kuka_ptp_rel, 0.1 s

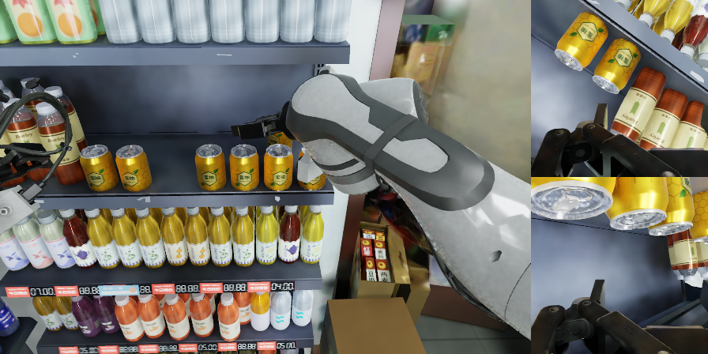R joints 37 -13 -2 -110 56 150 -56, 512 158 159, 42 83 -38, -86 49 13, 88. L joints 21 -69 17 -142 -4 126 -12, 281 490 143, 81 17 -57, -48 74 -46, 89. Camera -108 2 474, 81 16 -57, 19 -98 0

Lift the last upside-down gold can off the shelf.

R: PTP_REL {A1 0.03, A2 -0.01, A3 -1.17, A4 0.11, A5 0.96, A6 -1.22, A7 -1.14}
R: GRIP(88.4)
